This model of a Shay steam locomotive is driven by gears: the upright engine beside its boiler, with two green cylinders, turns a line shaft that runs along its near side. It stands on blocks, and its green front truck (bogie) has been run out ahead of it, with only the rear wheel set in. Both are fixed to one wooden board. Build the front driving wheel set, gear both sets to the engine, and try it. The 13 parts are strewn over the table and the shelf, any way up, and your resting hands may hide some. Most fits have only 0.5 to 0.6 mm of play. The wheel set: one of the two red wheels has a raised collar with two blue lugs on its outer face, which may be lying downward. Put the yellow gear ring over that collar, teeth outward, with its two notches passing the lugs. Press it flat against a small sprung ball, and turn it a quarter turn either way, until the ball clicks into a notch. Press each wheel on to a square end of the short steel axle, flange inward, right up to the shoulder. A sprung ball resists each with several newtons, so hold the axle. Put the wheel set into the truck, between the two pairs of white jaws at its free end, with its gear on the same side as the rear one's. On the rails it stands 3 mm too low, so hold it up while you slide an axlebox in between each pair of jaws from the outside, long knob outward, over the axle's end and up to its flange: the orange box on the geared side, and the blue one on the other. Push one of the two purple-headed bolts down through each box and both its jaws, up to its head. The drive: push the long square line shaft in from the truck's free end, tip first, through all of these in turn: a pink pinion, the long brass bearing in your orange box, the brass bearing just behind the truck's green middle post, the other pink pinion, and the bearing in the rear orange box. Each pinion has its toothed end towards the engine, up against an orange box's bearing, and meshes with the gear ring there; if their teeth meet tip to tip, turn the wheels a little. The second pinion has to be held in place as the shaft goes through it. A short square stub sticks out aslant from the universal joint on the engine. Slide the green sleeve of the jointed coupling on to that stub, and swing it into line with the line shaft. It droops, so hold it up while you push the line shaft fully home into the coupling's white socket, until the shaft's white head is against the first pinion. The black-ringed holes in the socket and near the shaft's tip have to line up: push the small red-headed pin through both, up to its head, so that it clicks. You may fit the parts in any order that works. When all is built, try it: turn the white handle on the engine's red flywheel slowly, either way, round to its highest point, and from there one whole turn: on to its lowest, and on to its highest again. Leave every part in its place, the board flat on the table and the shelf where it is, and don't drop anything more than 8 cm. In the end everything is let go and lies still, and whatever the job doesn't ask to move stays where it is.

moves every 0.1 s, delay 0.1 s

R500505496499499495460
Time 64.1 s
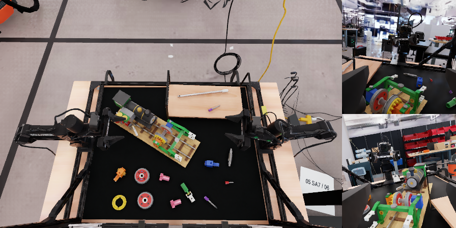C566 R555706330403488520518516597080 L451705327599488502501490400080

R500511492497498489460
R501510492497498489467
R501510493497498489486
R501512492497498488495
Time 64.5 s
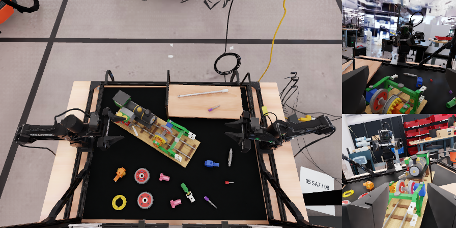C566 R555709327401501517517516597037 L451705327599488502501490400080

R501511492498498488500
R501512492497498488500
R501512492497498488500
R501511492497498488500
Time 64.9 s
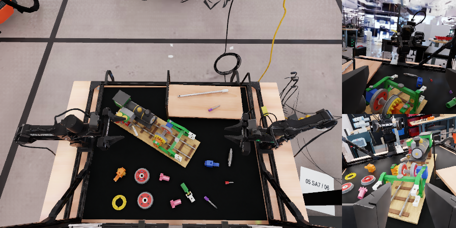C566 R556715323403520512516518597034 L451705327599488502501490400080

R501511491497498488500
R501512491497498487500
R501511491497498488500
R501511491497498489500
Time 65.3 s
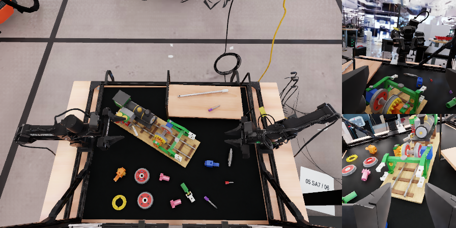C566 R556718320407535509516518597034 L451705327599488502501490400080

R501512490497497488500
R501511491497498488500
R501511491497498488500
R501512491497498487500
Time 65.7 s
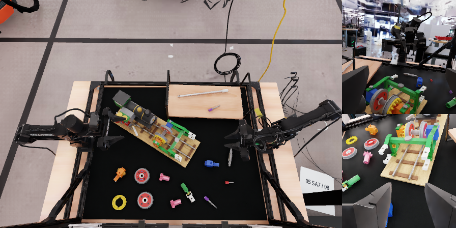C566 R557723316414551504517520597034 L451705327599488502501490400080

R501511492497497488500
R501511491497497488500
R502512490496497487500
R502511491497498488500
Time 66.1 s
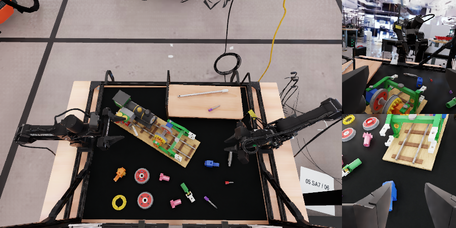C566 R557728312424565498516521596034 L451705327599488502501490400080

R501511492497498488500
R501512491497498488500
R501510491497498489500
R502511490497498488500
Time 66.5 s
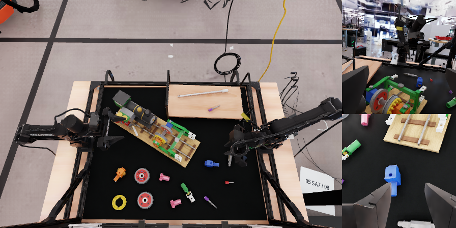C566 R558732309436576493516522596034 L451705327599488502501490400080

R502511491497498488500
R502511491497498488500
R502511492497498489500
R501509493497498491500
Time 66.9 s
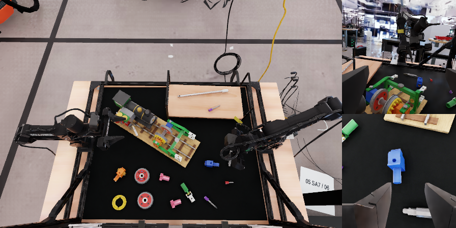C566 R559737305449585489517523596034 L451705327599488502501490400080

R500509494498498492500
R500507494498498493500
R500506495498499494500
R501504497499500496500
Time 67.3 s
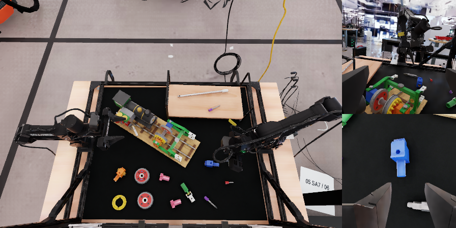C566 R559740303460590484518525595034 L451705327599488502501490400080

R500504498
R499505498500499498500
R499507499
R499505498499500498500
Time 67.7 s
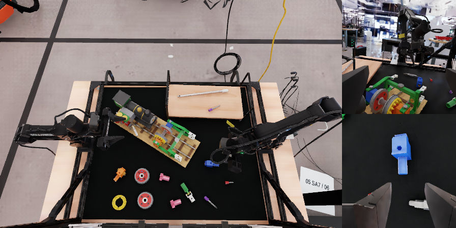C566 R559742302463591484518524595034 L451705327599488502501490400080

R500505499
R500505499500500498500
R499505498
R499505498499499498500
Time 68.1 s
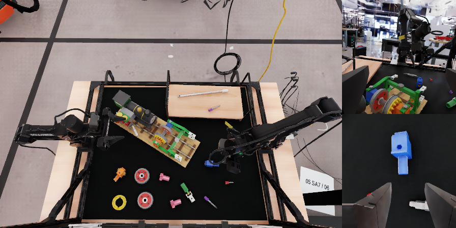C566 R559744301465592484518524595034 L451705327599488502501490400080

R499504498
R499504499
R500505499500500498500
R500506499
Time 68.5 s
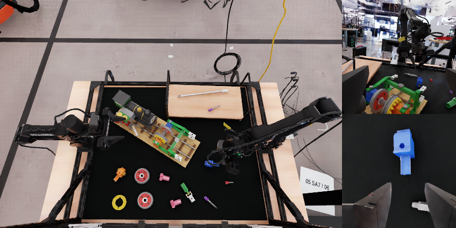C566 R558745300466592482518525595034 L451705327599488502501490400080

R499505499
R499503499500500499500
hold
hold
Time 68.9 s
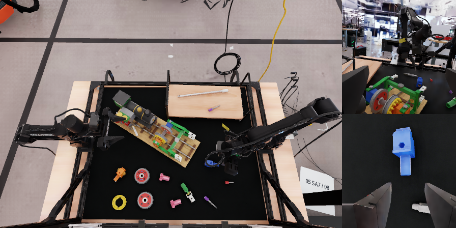C566 R558747300468593482518525595034 L451705327599488502501490400080

hold
hold
R498505499
R494510498
R493514498499499500500
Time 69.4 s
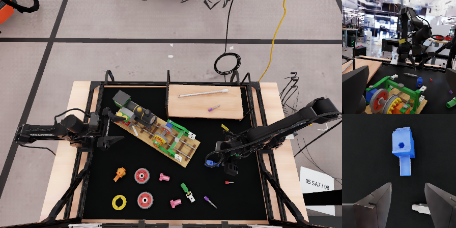C566 R557748300468593482518524595034 L451705327599488502501490400080

R495510498
R496510498
R495512498
R494514498
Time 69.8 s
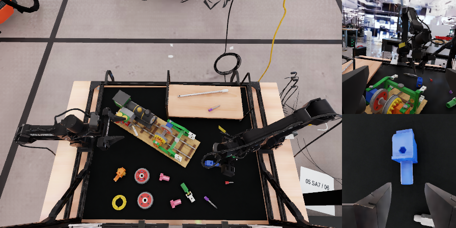C566 R555753299468593481517526595034 L451705327599488502501490400080

R496511498
R497510498
R497510498
R497510499
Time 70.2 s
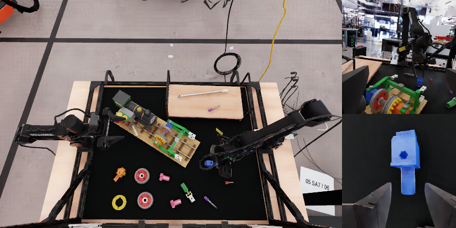C566 R553757298468593481517526595034 L451705327599488502501490400080

R499506500
R500502500
R501501500500500500473
R500500500500500500473
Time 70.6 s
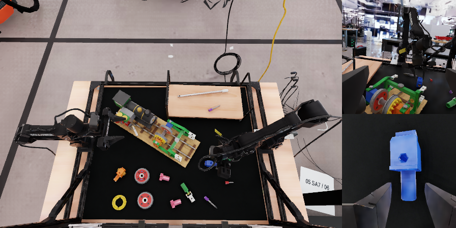C566 R552758297468593481517526595024 L451705327599488502501490400080

R501501500500500500484
R499500500500500501493
R501501501500500500493
R500500500500500500493
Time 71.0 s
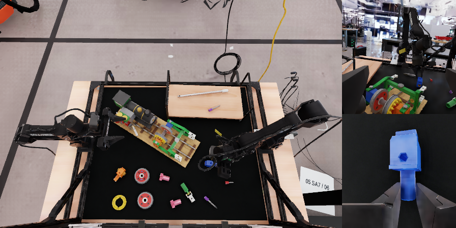C566 R552758297468593481517526595015 L451705327599488502501490400080

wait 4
R500493500
R500488500
R500485500
R500490500
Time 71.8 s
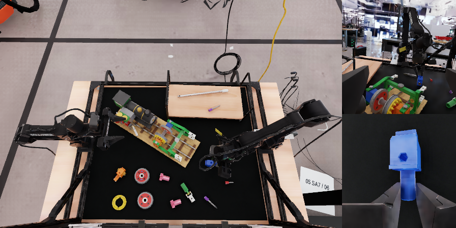C566 R552755297468593481517526595015 L451705327599488502501490400080

R500490500
R500487500
R500485500
R500489500
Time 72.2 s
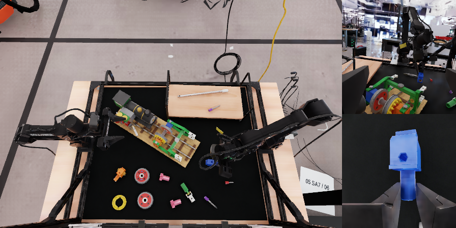C566 R553750298468593481517526595015 L451705327599488502501490400080

R499495500
hold
hold
hold
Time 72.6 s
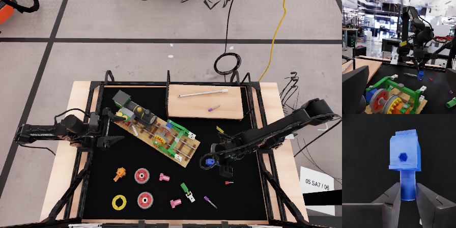C566 R552749297468593481517526595015 L451705327599488502501490400080

R498495503500497500490
R497490506499494501490
R497488507499492501490
R497488507500492501490
R496487508500492501490
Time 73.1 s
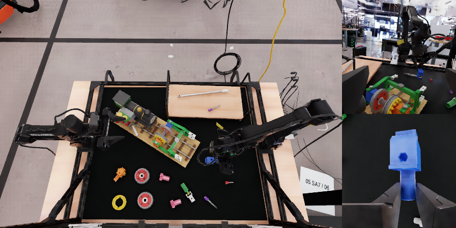C566 R551745300469592477508527596015 L451705327599488502501490400080

R498493505500495500490
R498493505500495500490
R498491506499494501490
R497488509499493501490
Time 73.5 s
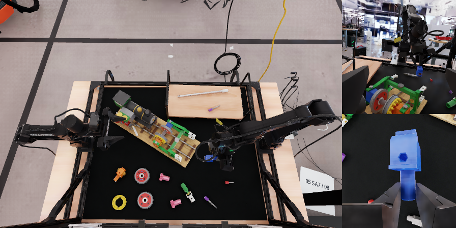C566 R550741303470592474501527596015 L451705327599488502501490400080

R498488509500493501490
R497488509500493501490
R497490508500494501490
R498491508499494501490
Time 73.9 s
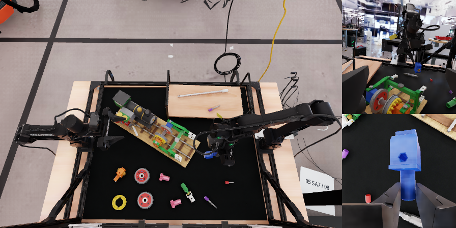C566 R549737306471591471491527596015 L451705327599488502501490400080

R498491510499493501490
R497490510500492501490
R498490510500493501490
R498490510500493501490
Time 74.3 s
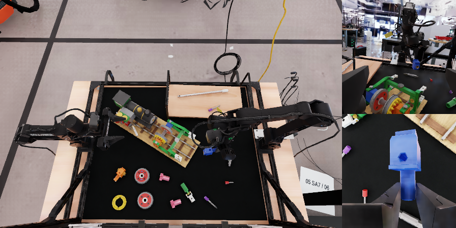C566 R548733310473591468483528594015 L451705327599488502501490400080

R498491510499494501490
R497492510500493501490
R498493511500493501490
R498492513500492501490
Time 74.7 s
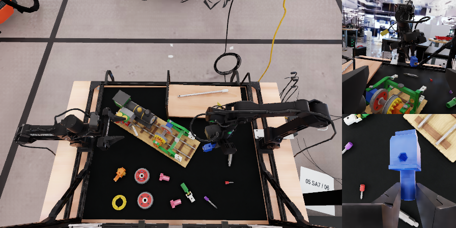C566 R547729314475590465473528592015 L451705327599488502501490400080

R498493513499492501490
R497493512499492501490
R498495509500494500490
R498496510500494501490
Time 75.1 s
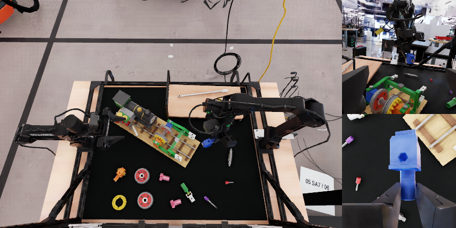C566 R546727319478590461463529588015 L451705327599488502501490400080

R498497512500493501490
R497498514500492501490
R497497514500492501490
R497498514499492501490
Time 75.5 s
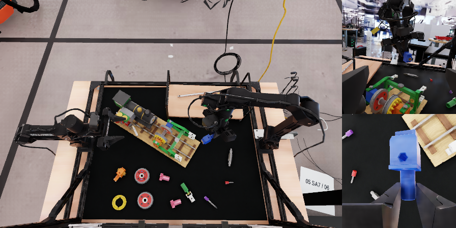C566 R545726323480589460455529585015 L451705327599488502501490400080

R499499508499495500490
R499501508500495500490
R497503510500494501490
R496504514500493501490
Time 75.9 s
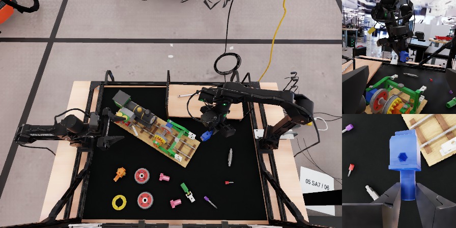C566 R544726328483589457447529580015 L451705327599488502501490400080

R497505514500492501490
R497504513500492501490
R498503509500494501490
R497505508499495501490
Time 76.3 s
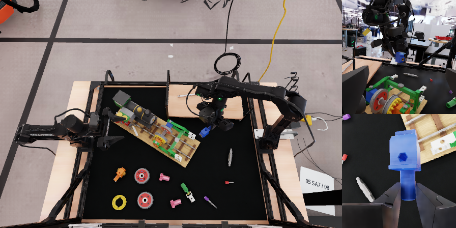C566 R542727333486588456440528575015 L451705327599488502501490400080

R497509509499494500490
R497510510500494500490
R497510510500494501490
R497510510500494501490
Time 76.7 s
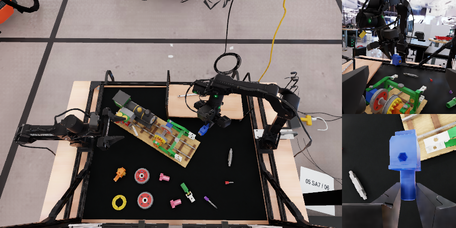C566 R541731337489588454434528569015 L451705327599488502501490400080

R497510511499493501490
R498508509500495500490
R498509507500496500490
R497511507500496500490
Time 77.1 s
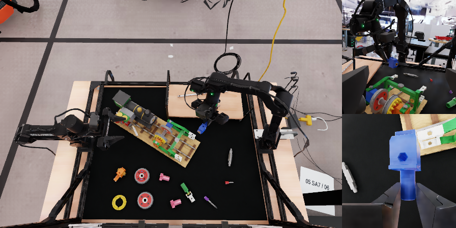C566 R540734340491588452429528564015 L451705327599488502501490400080

R496513507500495501490
R497512507500495501490
R497511506500496500490
R498510505500496500490
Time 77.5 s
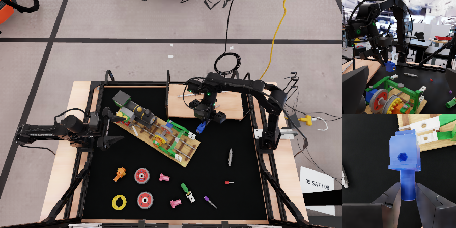C566 R539739343494587452425528560015 L451705327599488502501490400080

R498509506500497501490
R497508504500497501490
R498506503
R498505501500498500490
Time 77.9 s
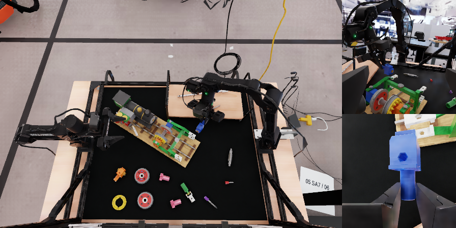C566 R538742345495587452422527557015 L451705327599488502501490400080

R498506501
R497506500500498500490
R497506501
R498505500500498501490
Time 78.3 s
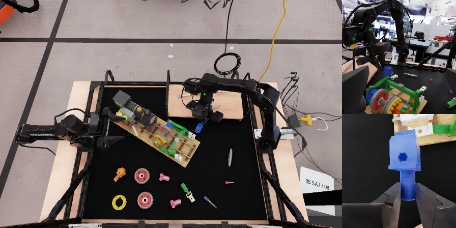C566 R537745345497587451421528555015 L451705327599488502501490400080

R498505500
R498504500
R498504500500499500490
R498504500
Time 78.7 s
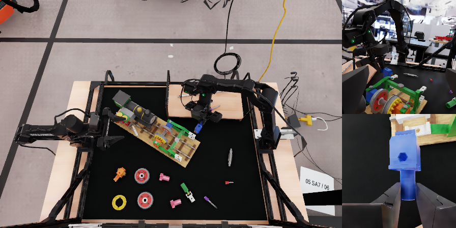C566 R536746346496587451420527554015 L451705327599488502501490400080

R498505500500498500490
R498505500
R498504501
R498504500500499500490
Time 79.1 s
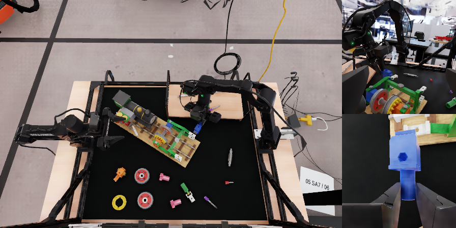C566 R535748346497587451419527552015 L451705327599488502501490400080

R498504500
R499504500
R499502500
hold
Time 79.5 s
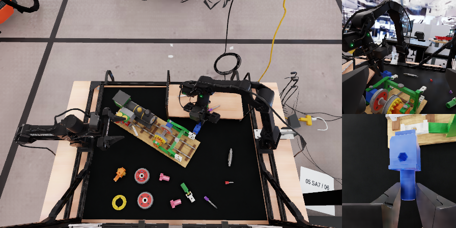C566 R535749346497587451419527552015 L451705327599488502501490400080

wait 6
R499501499
R498502499
R496502498500499500490
R496501498
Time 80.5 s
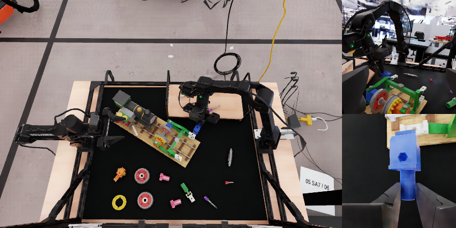C566 R534750345498587451418527551015 L451705327599488502501490400080

R495500497
R496500498
R497500497
R497500496
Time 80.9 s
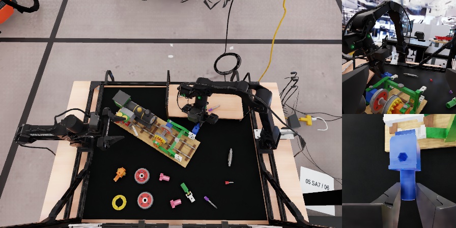C566 R533750344498587451418527550015 L451705327599488502501490400080

R497500496
R498500497
R499499499
R499500499
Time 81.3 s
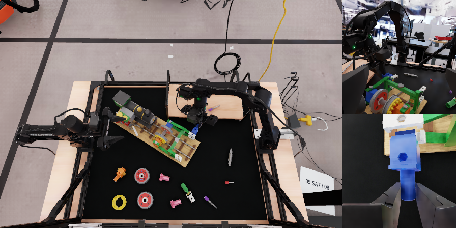C566 R532750343498587451418526550015 L451705327599488502501490400080

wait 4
R499499498
R498499497
R497500496
R497500497
R497500496
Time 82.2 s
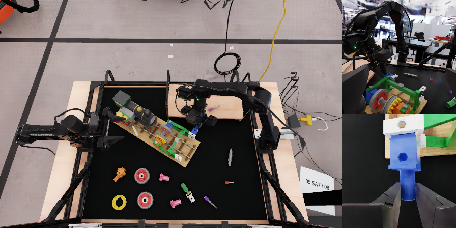C566 R531750342499587451418527551015 L451705327599488502501490400080

R497500497
R498500497
R499500498
hold
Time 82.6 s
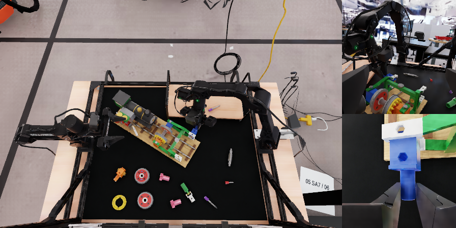C566 R531751341499587451418527551015 L451705327599488502501490400080

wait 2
R498499497
R497500495
R497500495
R497499498
R498500497
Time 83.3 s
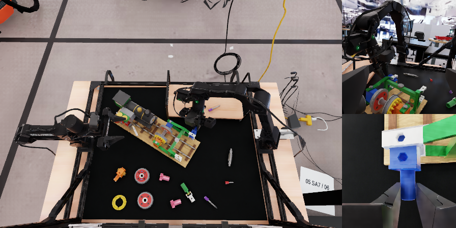C566 R529751339499587451418527550015 L451705327599488502501490400080

R497499496
R497500496
R497500497
R497500497
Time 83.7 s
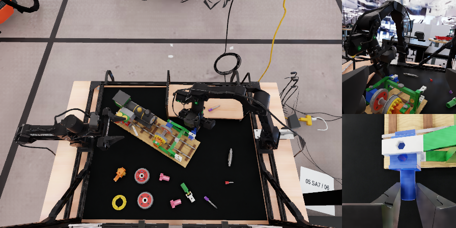C566 R529751338499587451418527551015 L451705327599488502501490400080

R498499496
R497500496
R498500496
R498499498
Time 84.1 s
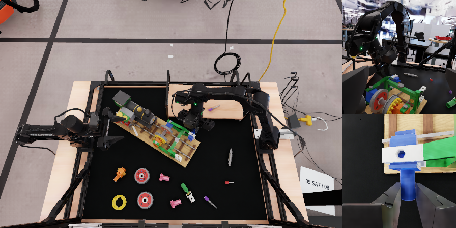C566 R528751336499587451418527551015 L451705327599488502501490400080

R499499499
hold
hold
hold
R500500500
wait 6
R500500500500500500514
R500500500500500500509
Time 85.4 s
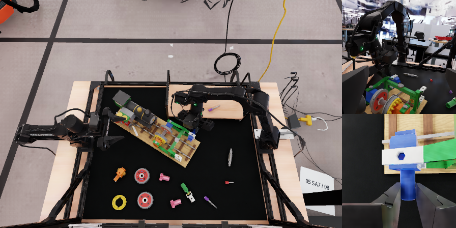C566 R527750336499587451418527551016 L451705327599488502501490400080

R500500500500500500507
hold
hold
hold
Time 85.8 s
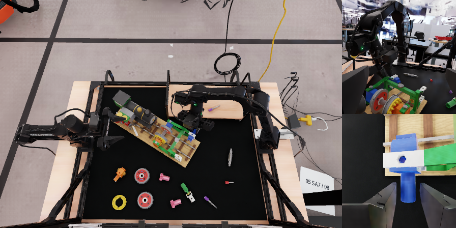C566 R527750336498587451418527551024 L451705327599488502501490400080

hold
R500497502 L502495502500499502460
R500493504 L505490503499498504460
R500491505 L506486504499498505464
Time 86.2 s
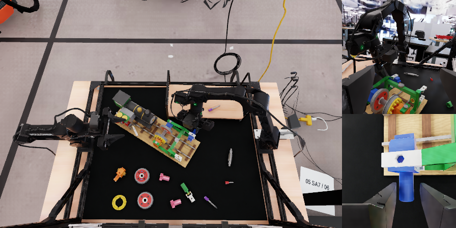C566 R527749337498587451418527551024 L452703327600491503502490400048

R501490504 L506486504499498505484
R500491504 L505487504499498505494
R501494503 L504492502499499503500
R502493502 L506492503499499503500
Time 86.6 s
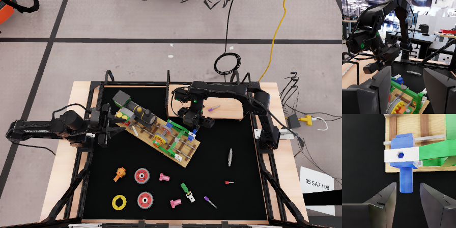C566 R527746338498587451418527551024 L453698329600497505505490401032

R505492501 L509493504500498504500
R506490500500501501500 L510489504500498504500
R507491500 L511491503499499505500
R506491500501501501500 L511490504499498504500
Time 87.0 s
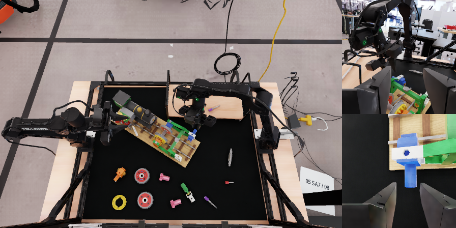C566 R529742339497587452418526552024 L457695331600503508508490401032

R506491500 L511491504499498504500
R506490500 L511491503499498505500
R506491500501501500500 L509492503499498504500
R507492499501501501500 L510494503500499503500
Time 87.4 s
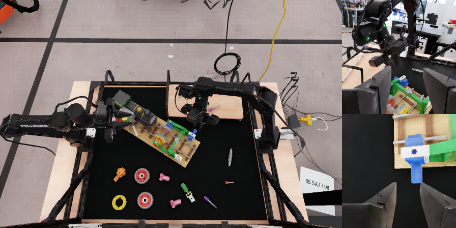C566 R531738339496588452418525552024 L461691332599509511512489401032

R509492497501502501500 L512495504500499503500
R510491496501502501500 L514495504499499504500
R510491497501502501500 L514495503499498504500
R510491497501502502500 L513496504499498504500
